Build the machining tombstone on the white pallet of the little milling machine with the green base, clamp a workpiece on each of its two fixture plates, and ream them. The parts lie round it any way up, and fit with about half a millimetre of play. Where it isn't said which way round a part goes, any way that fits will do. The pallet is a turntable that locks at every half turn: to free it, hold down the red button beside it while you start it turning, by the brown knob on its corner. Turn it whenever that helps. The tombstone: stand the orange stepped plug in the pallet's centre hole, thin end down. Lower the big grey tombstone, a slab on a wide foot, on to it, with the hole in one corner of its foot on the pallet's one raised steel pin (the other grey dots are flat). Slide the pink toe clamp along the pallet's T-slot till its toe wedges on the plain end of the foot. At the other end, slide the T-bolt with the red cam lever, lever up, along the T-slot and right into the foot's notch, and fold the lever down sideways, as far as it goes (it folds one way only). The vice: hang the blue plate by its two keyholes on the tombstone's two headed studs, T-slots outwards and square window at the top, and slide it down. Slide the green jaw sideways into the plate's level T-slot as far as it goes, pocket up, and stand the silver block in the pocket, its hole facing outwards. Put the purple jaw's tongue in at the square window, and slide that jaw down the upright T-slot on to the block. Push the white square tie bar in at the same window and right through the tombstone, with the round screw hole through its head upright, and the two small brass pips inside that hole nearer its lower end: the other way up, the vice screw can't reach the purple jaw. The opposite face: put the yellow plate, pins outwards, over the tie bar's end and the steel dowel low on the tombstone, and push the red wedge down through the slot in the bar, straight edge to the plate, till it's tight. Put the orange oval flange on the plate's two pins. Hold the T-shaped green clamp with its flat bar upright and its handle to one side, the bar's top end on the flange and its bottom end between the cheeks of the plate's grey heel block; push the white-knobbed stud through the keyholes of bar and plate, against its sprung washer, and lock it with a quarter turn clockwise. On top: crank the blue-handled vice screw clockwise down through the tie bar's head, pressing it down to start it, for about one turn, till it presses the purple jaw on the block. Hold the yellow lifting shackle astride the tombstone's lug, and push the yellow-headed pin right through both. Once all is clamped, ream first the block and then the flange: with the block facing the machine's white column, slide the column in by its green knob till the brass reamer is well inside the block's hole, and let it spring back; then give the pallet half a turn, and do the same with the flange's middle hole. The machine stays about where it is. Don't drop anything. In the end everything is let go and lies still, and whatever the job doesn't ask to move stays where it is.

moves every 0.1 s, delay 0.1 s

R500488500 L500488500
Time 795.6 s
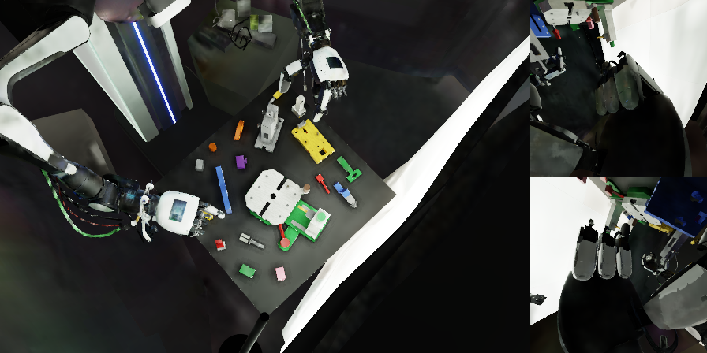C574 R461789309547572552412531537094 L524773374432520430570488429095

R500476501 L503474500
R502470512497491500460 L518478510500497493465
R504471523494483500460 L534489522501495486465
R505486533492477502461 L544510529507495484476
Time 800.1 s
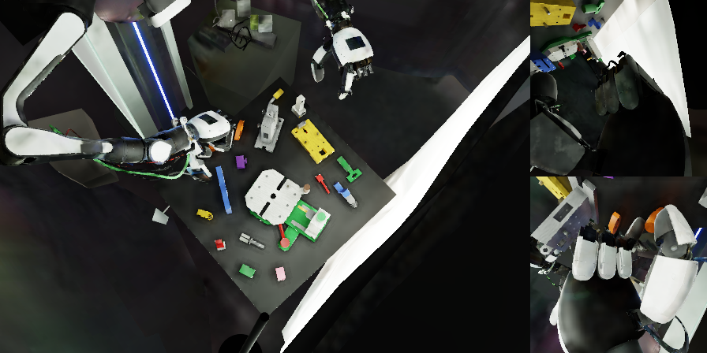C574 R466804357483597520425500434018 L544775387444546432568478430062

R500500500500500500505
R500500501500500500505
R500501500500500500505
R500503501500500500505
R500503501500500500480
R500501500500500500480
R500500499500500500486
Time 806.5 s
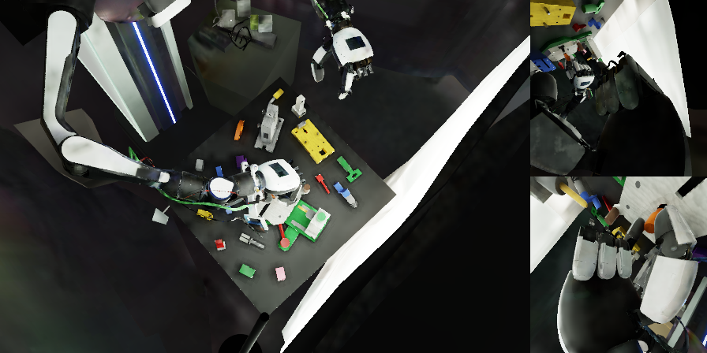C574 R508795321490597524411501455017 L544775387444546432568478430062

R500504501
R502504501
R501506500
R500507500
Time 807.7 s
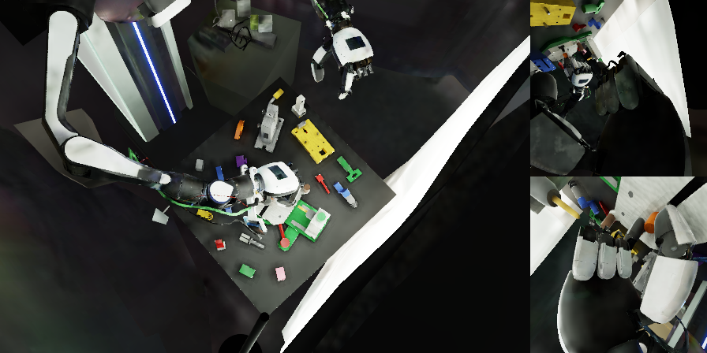C574 R508799321490596524410502456017 L544775387444546432568478430062

hold
R500501500500500500530
R500500500500500500530
R500500500500500500522
R500500499500500499514
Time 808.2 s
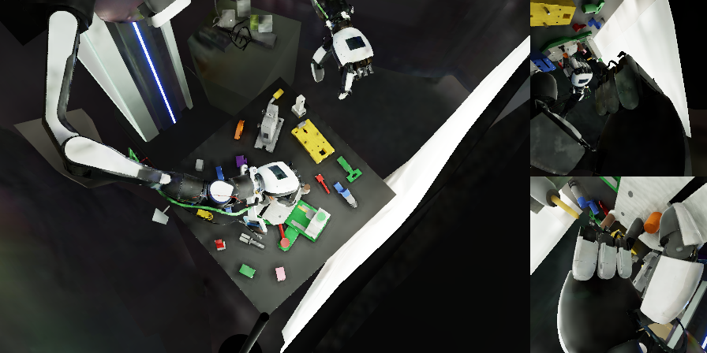C574 R508799321490597524410502456029 L544775387444546432568478430062

R500500500500501500509
R499500500501501500507
R500500500500500500506
R500500499500500500505
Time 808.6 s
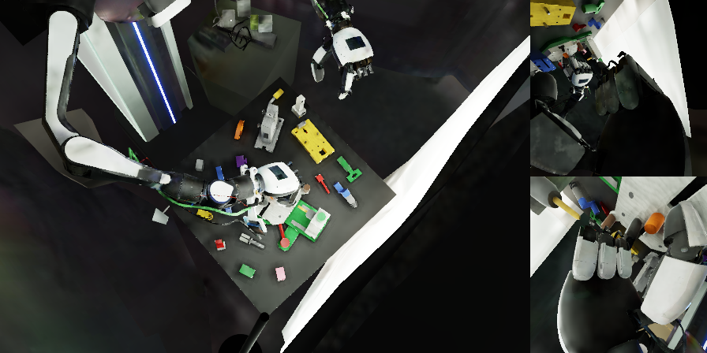C574 R508799321491597524410502457036 L544775387444546432568478430062

R500500500500500500505
R500500500500500500505
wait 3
R501489497
R502477494
R504461497498495493540
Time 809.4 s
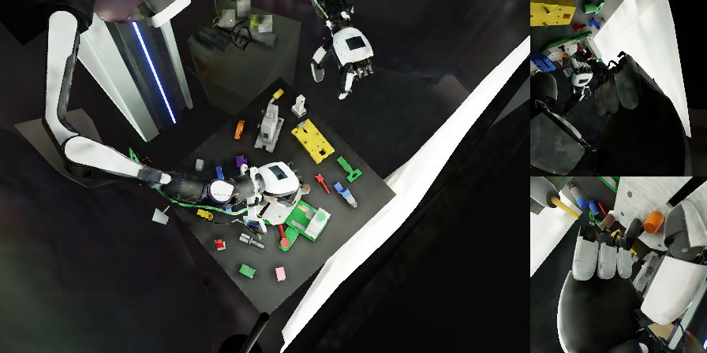C574 R507798321489596525410501456037 L544775387444546432568478430062

R504449499496492486540
R497453511494487482535
R493460519491484480522
R489469525490484480514
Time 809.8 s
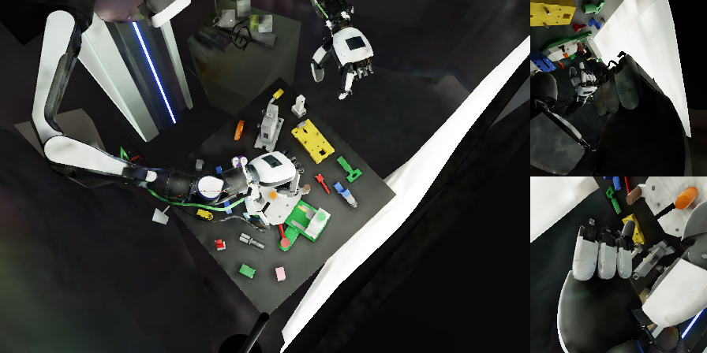C574 R509781322506599515419513443071 L544775387444546432568478430062

R488474527490485480509
R486480529489486481506
R486483530488487481505
R486487531489489482500
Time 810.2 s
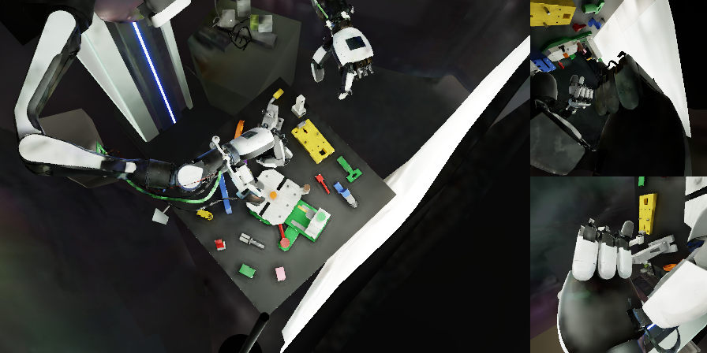C574 R507770333534594500440522423078 L544775387444546432568478430062

R486490532489490483500
R486495532489492485500
R487497533490493485500
R488500533490494486500
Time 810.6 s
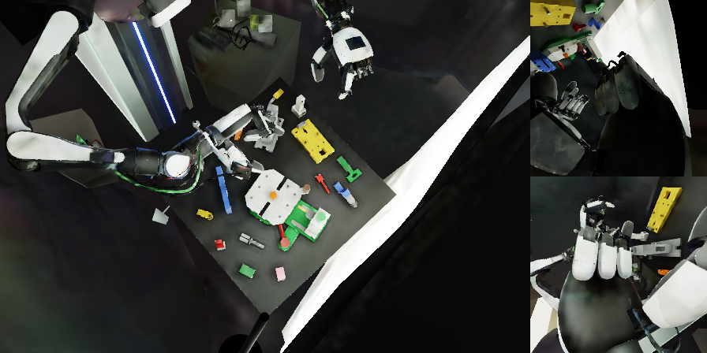C574 R504765344558581489457520412079 L544775387444546432568478430062

R488503533490494487500
R489506534491495488500
R490509534492497489500
R491515536492497491500
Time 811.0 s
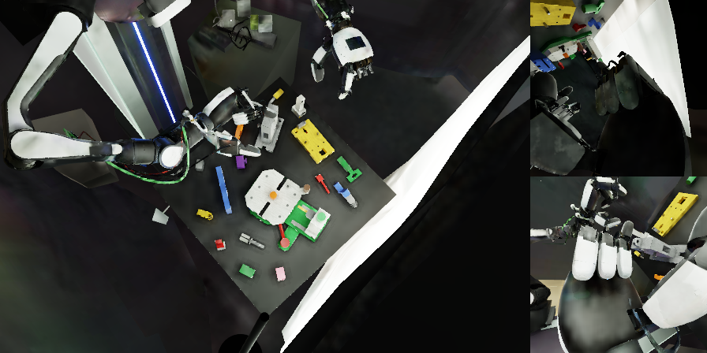C574 R500764355575563480466512407079 L544775387444546432568478430062

R492519537492498492500
R496527533492499495500
R499535532494499498500
R505535521497499501500
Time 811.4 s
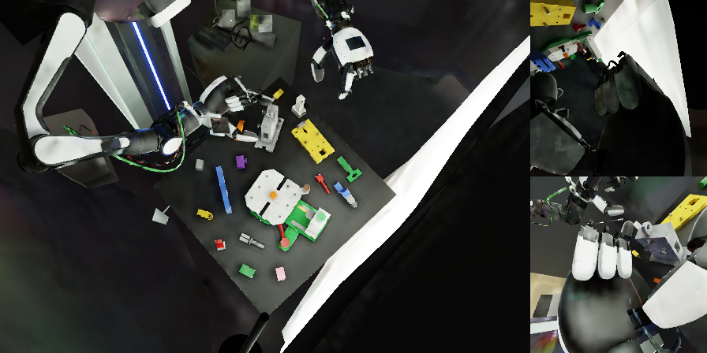C574 R498770366583549473468502405079 L544775387444546432568478430062

R509533511
R508519503
R504508501
R502501501
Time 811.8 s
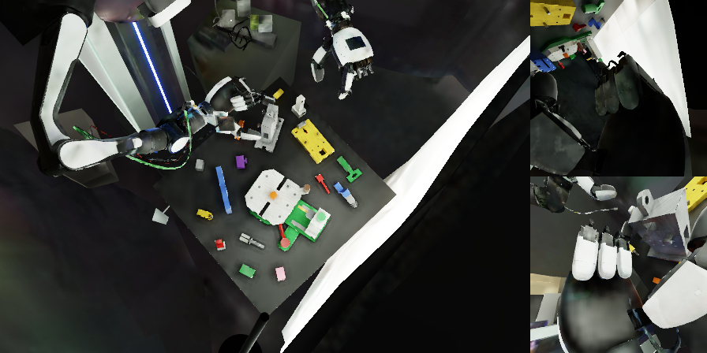C574 R500780370582550472468499405079 L544775387444546432568478430062

R501499501
hold
hold
R503505501
R505509500
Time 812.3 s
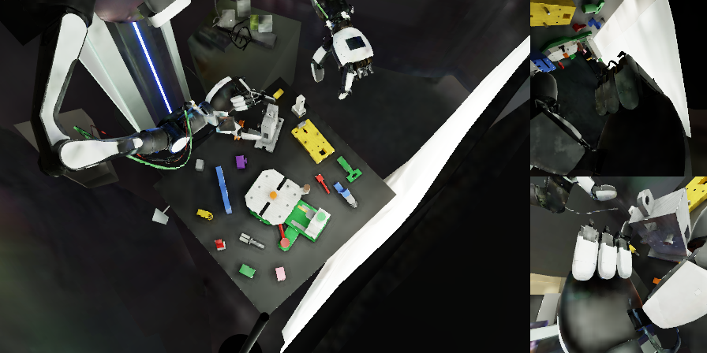C574 R501781370582550473469500405079 L544775387444546432568478430062

R505511501
R503507501
R502506501
R503506501
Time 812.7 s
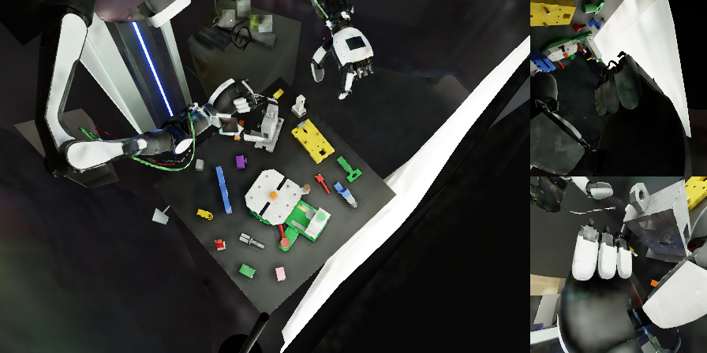C574 R502784370582550473468500405079 L544775387444546432568478430062

R503508500
R504508501
R503508501
R502505501500500500460
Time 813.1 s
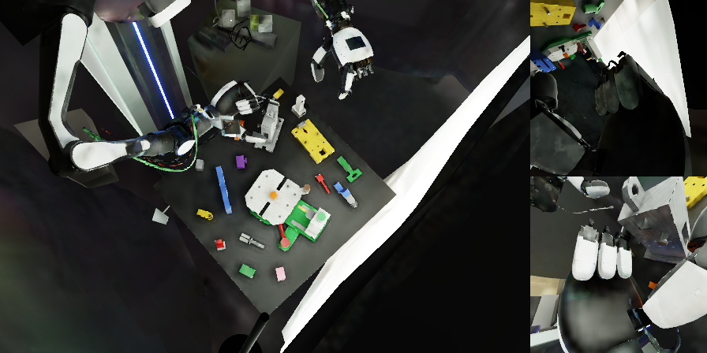C574 R504786370582550472468500405079 L544775387444546432568478430062

R500502501500500499460
R500500500500500499460
R500500500500500500460
R500500500500500500460
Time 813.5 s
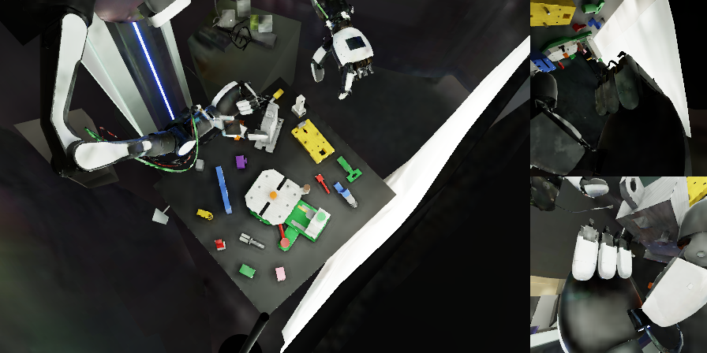C574 R504787370582550472468500405063 L544775387444546432568478430062

R500500500500500500460
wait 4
R500489500
R500477500
R501466488500501497490
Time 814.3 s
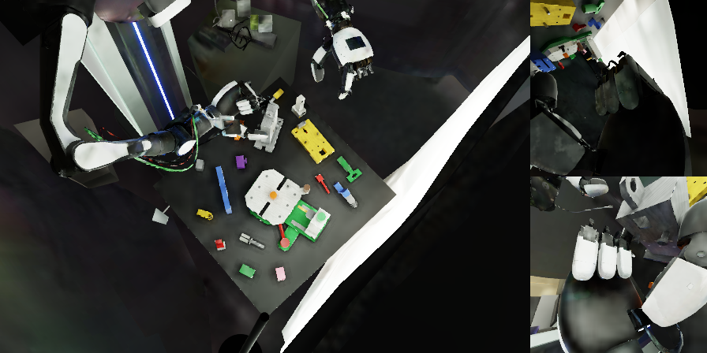C574 R503786370581551472468500405063 L544775387444546431568478430062

R503455477499503493490
R504462465498505494490
R503473460499506496490
R502480459498506497490
